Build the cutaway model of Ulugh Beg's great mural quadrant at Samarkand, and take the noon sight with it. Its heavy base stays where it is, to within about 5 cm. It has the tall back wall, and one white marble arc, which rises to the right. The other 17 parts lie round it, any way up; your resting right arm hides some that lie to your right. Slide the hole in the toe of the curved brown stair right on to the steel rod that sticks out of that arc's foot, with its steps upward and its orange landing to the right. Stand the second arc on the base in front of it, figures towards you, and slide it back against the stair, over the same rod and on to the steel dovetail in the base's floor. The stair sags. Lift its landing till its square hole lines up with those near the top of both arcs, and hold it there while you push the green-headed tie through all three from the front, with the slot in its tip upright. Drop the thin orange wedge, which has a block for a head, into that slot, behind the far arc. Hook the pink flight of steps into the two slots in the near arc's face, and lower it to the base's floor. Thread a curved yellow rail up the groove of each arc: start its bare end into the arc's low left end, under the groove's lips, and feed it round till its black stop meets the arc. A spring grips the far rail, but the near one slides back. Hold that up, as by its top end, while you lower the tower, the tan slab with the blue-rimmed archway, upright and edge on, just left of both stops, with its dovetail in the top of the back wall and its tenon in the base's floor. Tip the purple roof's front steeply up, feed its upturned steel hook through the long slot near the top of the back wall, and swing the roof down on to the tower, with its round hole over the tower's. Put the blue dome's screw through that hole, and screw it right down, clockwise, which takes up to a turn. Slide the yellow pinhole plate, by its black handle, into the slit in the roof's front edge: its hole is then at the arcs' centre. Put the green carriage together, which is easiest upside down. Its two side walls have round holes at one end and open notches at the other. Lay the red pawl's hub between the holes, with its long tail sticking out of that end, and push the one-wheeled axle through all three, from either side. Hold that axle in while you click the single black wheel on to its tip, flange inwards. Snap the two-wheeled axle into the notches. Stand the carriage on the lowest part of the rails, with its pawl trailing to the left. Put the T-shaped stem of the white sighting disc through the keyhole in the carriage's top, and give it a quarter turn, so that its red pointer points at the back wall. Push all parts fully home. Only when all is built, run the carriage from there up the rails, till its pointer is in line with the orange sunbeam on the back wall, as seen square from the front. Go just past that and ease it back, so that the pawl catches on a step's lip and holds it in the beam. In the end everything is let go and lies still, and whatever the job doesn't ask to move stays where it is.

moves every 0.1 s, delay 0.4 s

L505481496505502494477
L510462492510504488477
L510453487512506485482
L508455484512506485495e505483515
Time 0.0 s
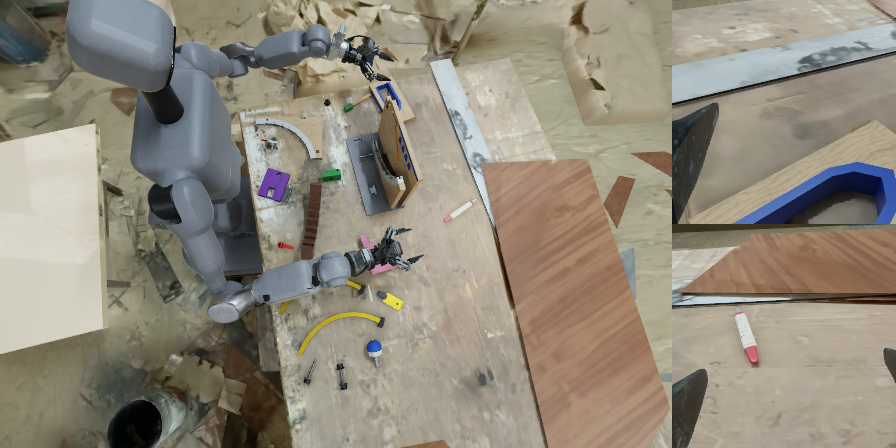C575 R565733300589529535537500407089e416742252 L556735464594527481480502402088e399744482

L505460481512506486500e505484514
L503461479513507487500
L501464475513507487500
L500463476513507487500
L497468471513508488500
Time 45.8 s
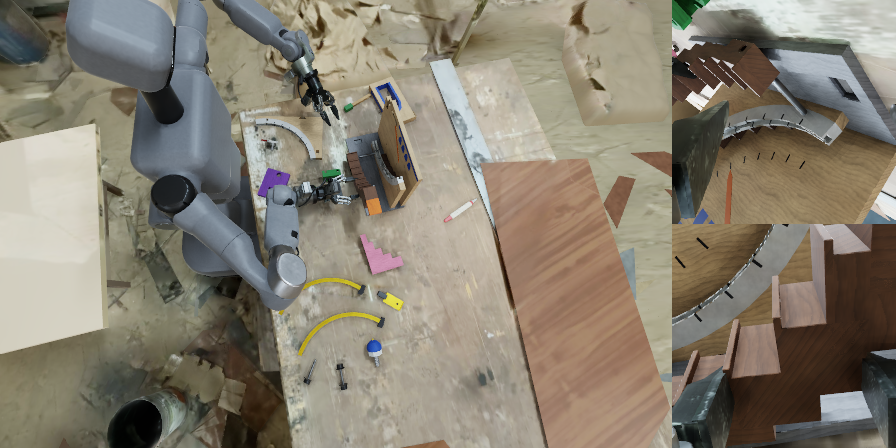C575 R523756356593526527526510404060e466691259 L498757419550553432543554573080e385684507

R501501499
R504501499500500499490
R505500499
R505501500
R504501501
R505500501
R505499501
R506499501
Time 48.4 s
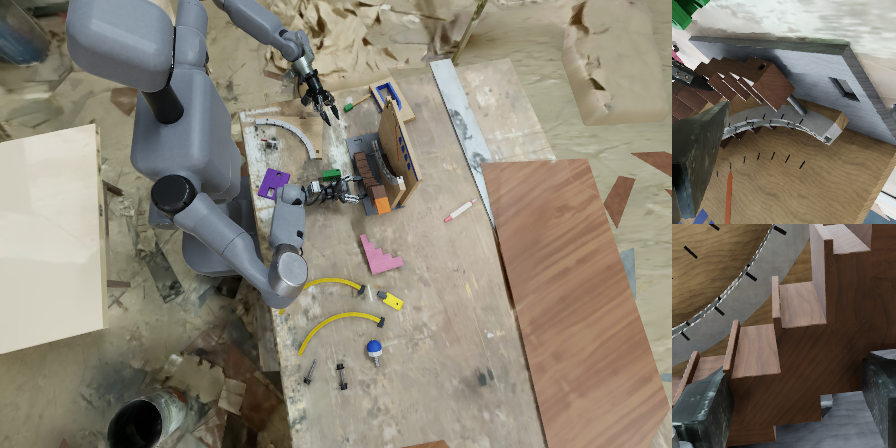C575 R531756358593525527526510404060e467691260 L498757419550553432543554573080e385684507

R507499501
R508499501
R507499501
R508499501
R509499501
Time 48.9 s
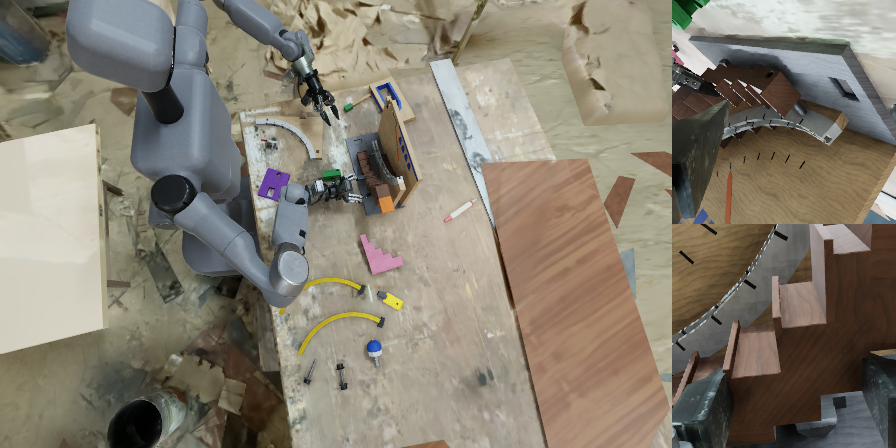C575 R534756358593525527526510404060e468690261 L498757419550553432543554573080e385684507

R507499501
R507499501
R508499501
R508499501
R507499501
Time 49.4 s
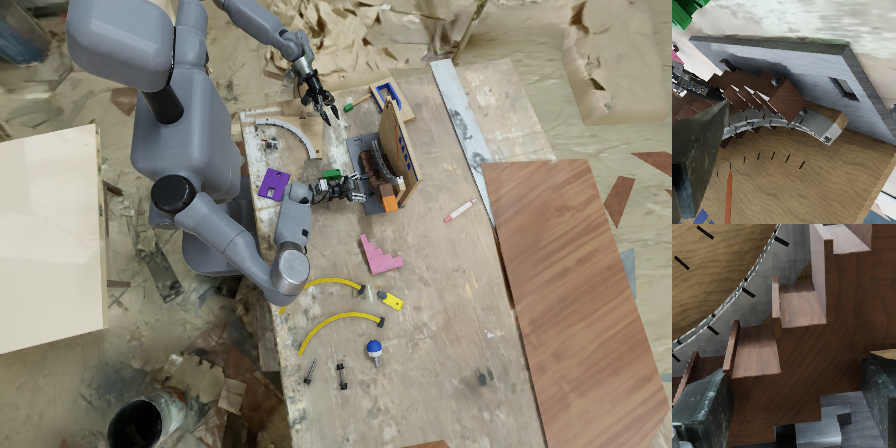C575 R537756359593525527526510404060e468690262 L498757419550553432543554573080e385684507

R508499501
R507499501500501500490
R505499500
R503499500
R500500500
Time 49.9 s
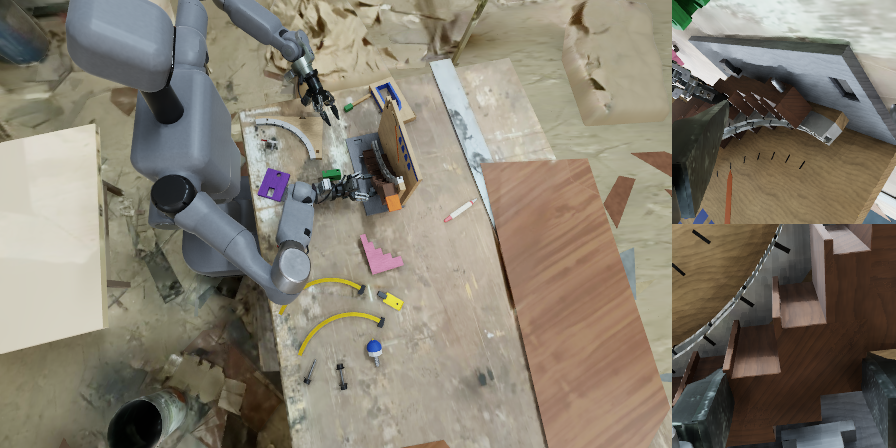C575 R540756360593525527526510404060e469690263 L498757419550553432543554573080e385684507

hold
hold
hold
R500503499503500501490
R501506499505499502490
R501505499504499501490
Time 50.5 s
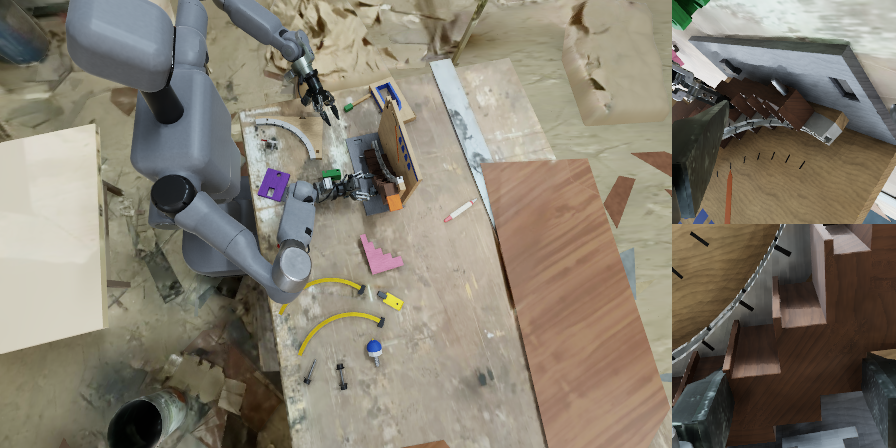C575 R540756360593525527525510404060e469691263 L498757419550553432543554573080e385684507

R500505499504500501490
R500506499506500501490
R500506499505499501490
R500503499
hold
hold
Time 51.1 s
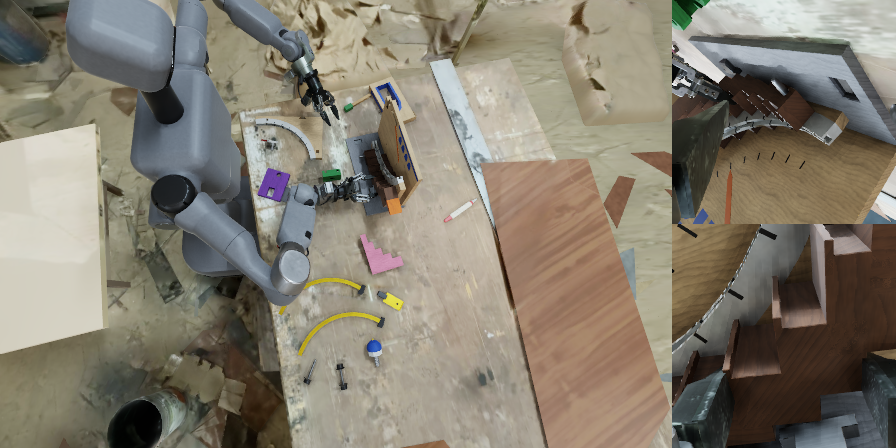C575 R540759359592525529525518405060e468692262 L498757419550553432543554573080e385684507

hold
R500500500500500500514
R500499500500500500514
R500499500500500500512
R500502499500500501505
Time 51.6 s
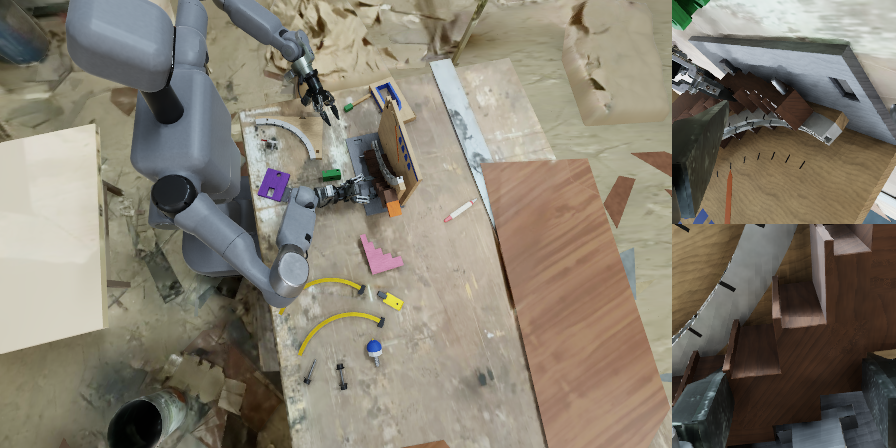C575 R540760359592525531526520405060e467693261 L498757419550553432543554573080e385684507

R500502499
R499502499
R499502499
R499502499
R499502499
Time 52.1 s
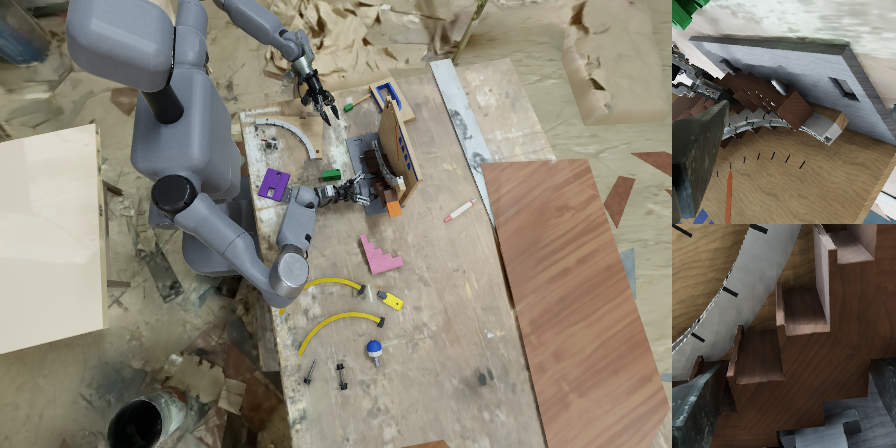C575 R541759359592525531526521406072e467693260 L498757419550553432543554573080e386684507

R499502499
R499502499
R499502499
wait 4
R493498497 L504498486504505504508
R485496495 L507496471507510507508
R486496497 L511489473505509504507
R479496498499500501500 L501495484508507505500
R470494496 L491501487512506507500
R474497499 L492497486508505504500
R494500499 L485499490509505504500
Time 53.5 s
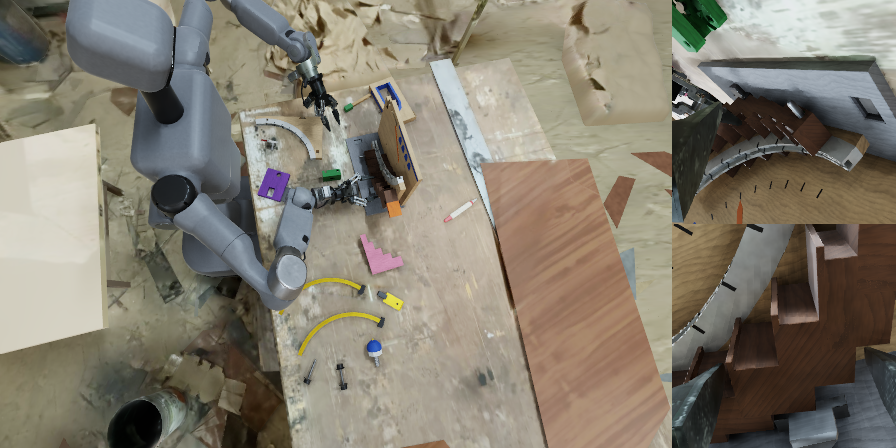C575 R537759358592525530526520405072e465692259 L499756410539561431546552572087e394685507

R509500498501500499500 L477505496514505507500
R510498498 L470502498516505508500
R505498500 L466506509519504508500e519429487
R501498502 L464507519519502508500e512429484
R501499502 L465504523518501507500
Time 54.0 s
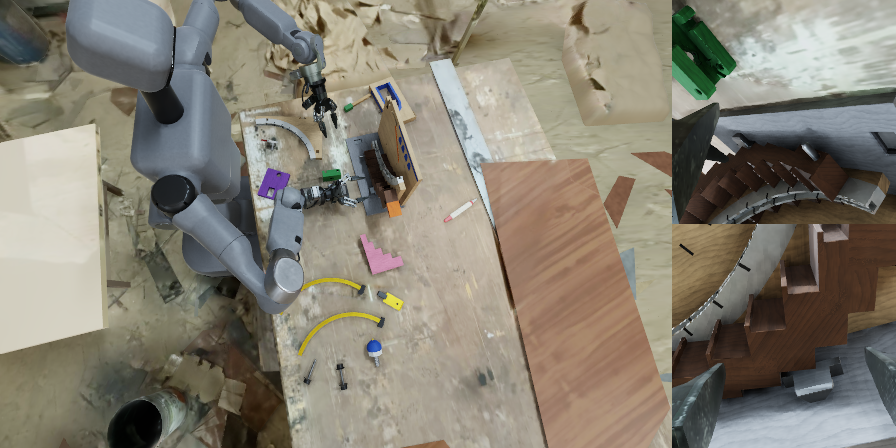C575 R530758356592526530526519405072e464692257 L492758406526577441546544577088e403679505

L478502517512500504500
L478501516511500504500e502463485
R500499502 L474501522514498506500e502453478
R500499502 L479499520512499504500
L481497519511499504500
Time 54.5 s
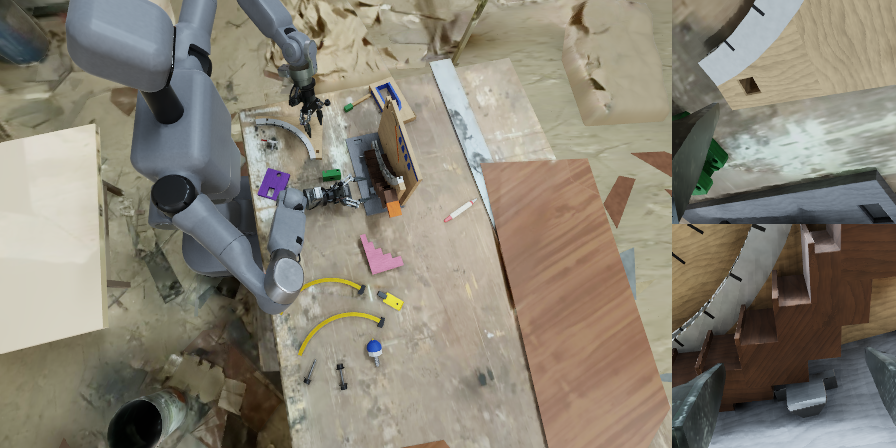C575 R531757356592525530525519405072e464692257 L477760413514592464544527586088e410653499

L480497519511497505500e501459473
L482496519511498504500e502456469
L488498514507499502500
L491498510506499501500
L491497509506498502500e503469470
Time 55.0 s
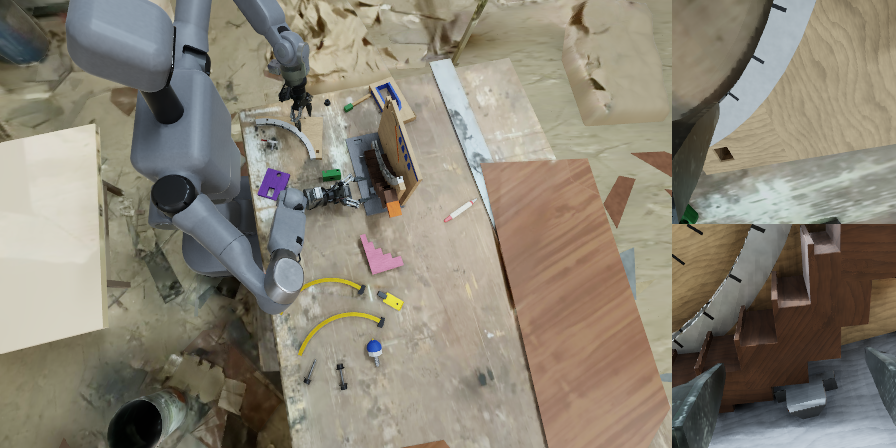C575 R531757356592525530525519405072e464692257 L466760422506598483539513591088e410637491

L492496509506499502500e504465464
L494497510505499501500
L495498507504498501500
L495498506504498501500e502479472
L496498507504499501500e503476466
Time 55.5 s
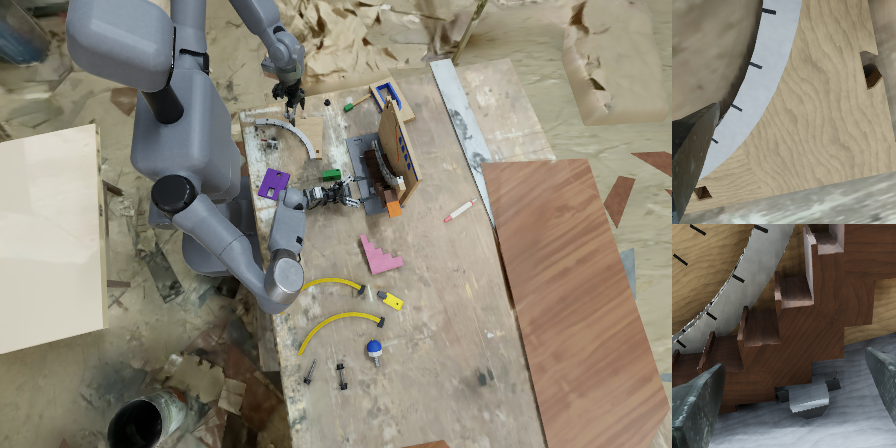C575 R531757356592525530526520405072e464692257 L461758427502600495537504593088e412622478

L495498508504499501500
L496499505
L498499502e500491485
Le501492486
L501499503
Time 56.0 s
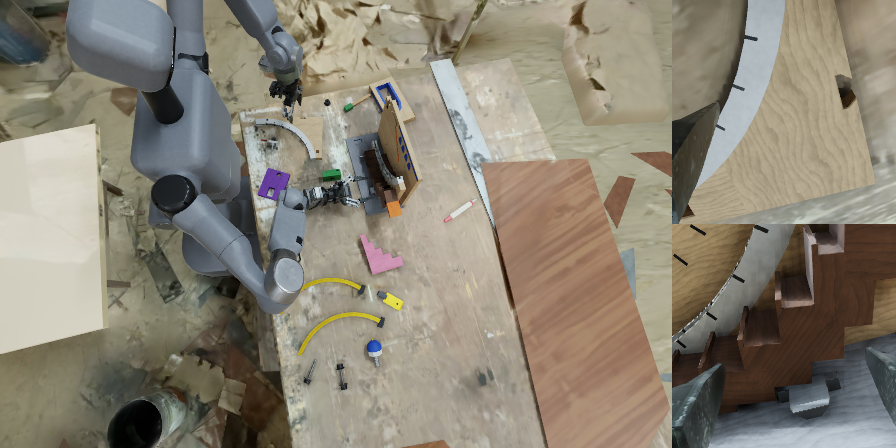C575 R531757356592525530526520405072e464692257 L458757430500600501535499594088e413613467

hold
hold
hold
L503513497
L504524493501501500500
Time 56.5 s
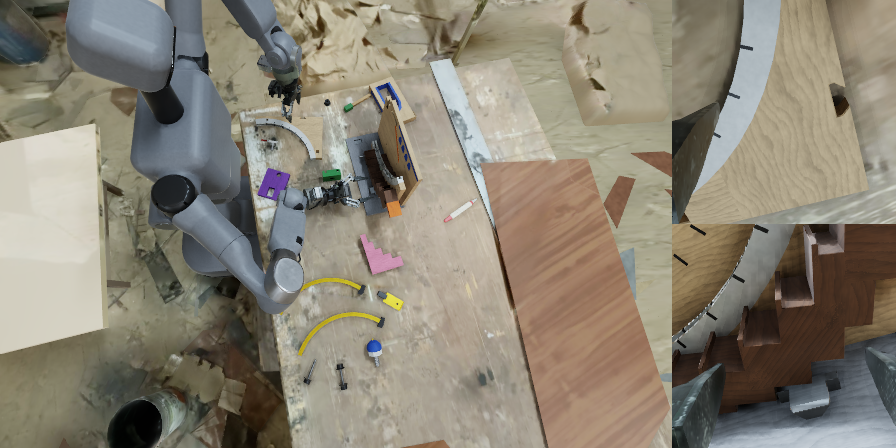C575 R531757356592525530526520405072e464692257 L458757431500600502535498594088e415610461

L500522493e531503484
L500518495e524502484
L501517498
L499516498
L499511499
L500509499
L501508499e510502493
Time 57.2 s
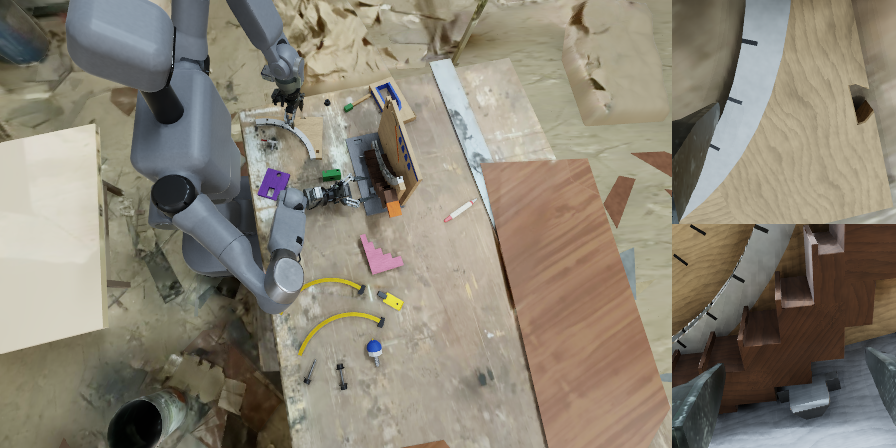C575 R531757356592525530526520405072e464692257 L459767428500600502535498594088e425612457

L501508500e510502493
L500508501
L499509501
L499508501
L500505501
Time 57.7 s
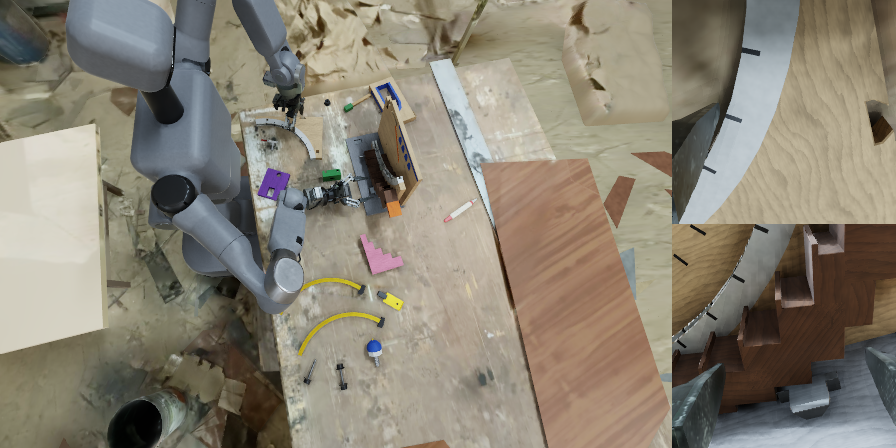C575 R531757356592525530526520405072e464692257 L459771428500600503535498593088e431614456

L500502501
hold
hold
L500501500500501500460
L500501500500501500460
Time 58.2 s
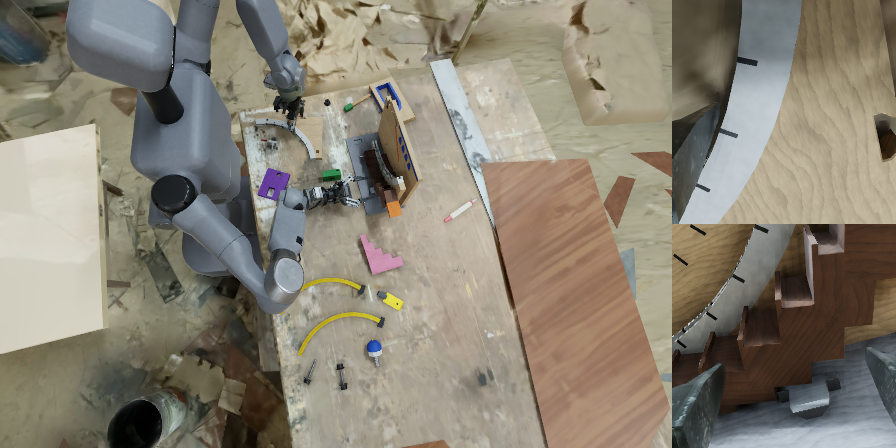C575 R531757356592525530526520405072e464692257 L459774428500600502535498594088e433616455

L500500500500500500460
L500500500500500500460
L500500500500500500460
L500500500500500500460
hold
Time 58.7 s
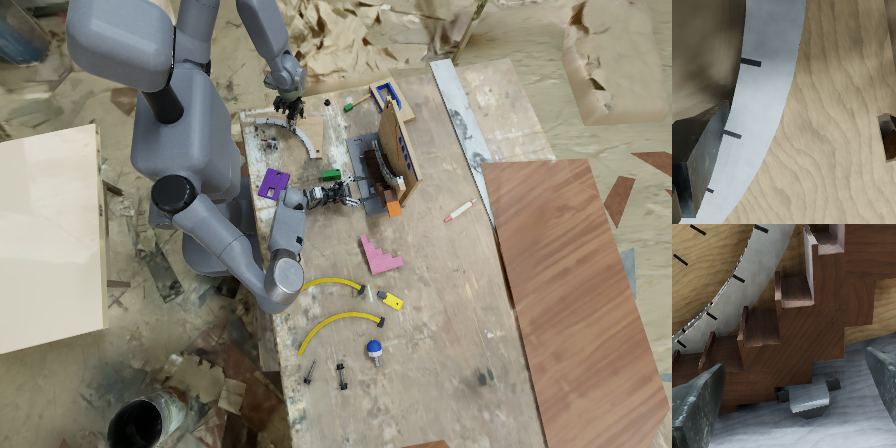C575 R531757356592525530526520405072e464692257 L459774428500600502536498593079e433616455

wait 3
R492494507495494497484
R484488513490489495484
R480487514488488494487
R480485514488488492500
R480487513488488492500
R481488511488488492500
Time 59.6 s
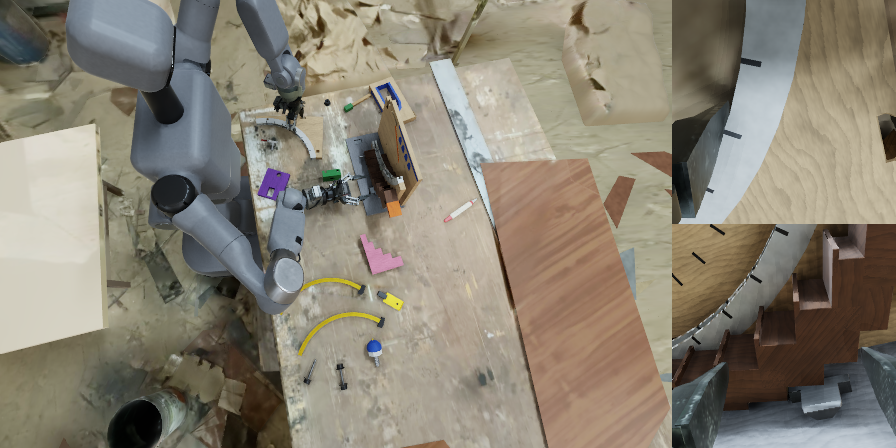C575 R528755359590524536534512407060e464690257 L459774428500600502536498593079e433616456

R482487512489488492500
R482488512489489491500
R482489512489489490500
R482490512488488491500
R483491512488488491500e500482501
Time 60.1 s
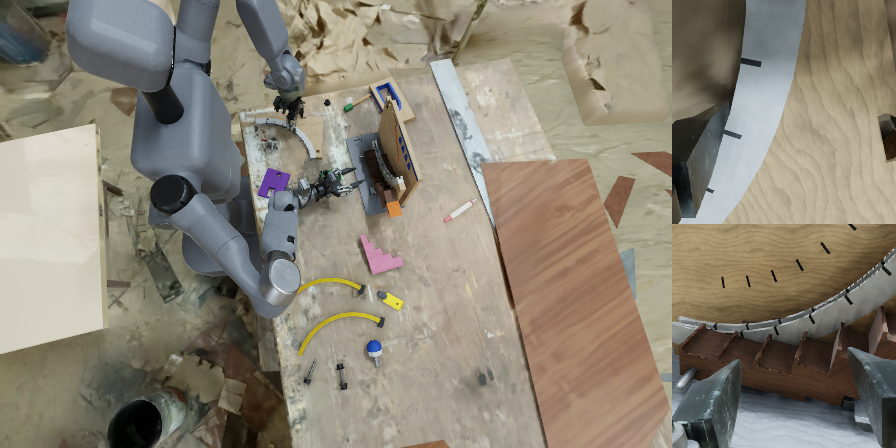C575 R518748367584519551554487417056e463683255 L459774428500600502536498593079e433616456

R484490511489489490500
R483493512489489490500
R482494512489489490500
R482496511489489489500
R482497510489489489500
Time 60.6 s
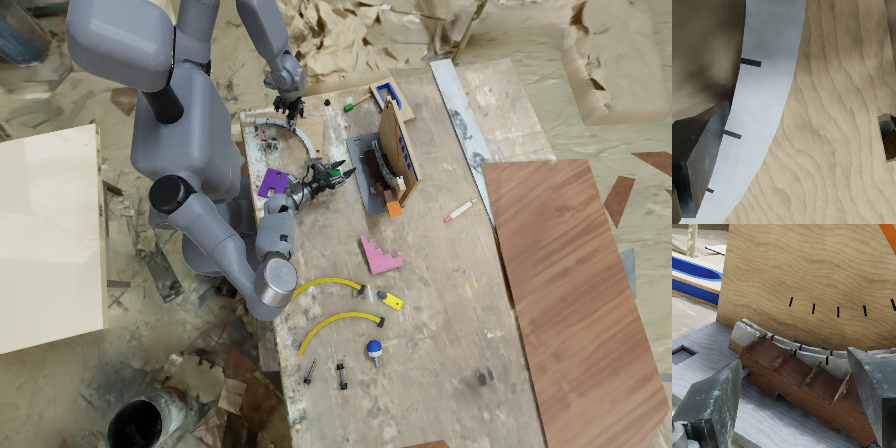C575 R509744374575517564565461435056e462676255 L459774428500600502536498593079e433616456

R483499509488489490500
R484499509488489490500
R484499509489489489500
R484501509489489489500
R484503508488489490500
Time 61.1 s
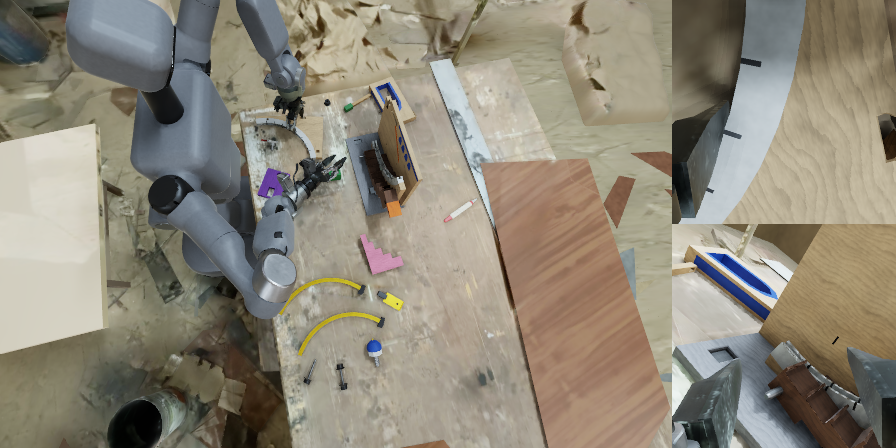C575 R499742379563517575566437459056e463669256 L459774428500600502536498593079e433616456

R484503507488489489500
R485503507489489489500
R485505507489490489500
R485505507488490489500
R484506507488489489500
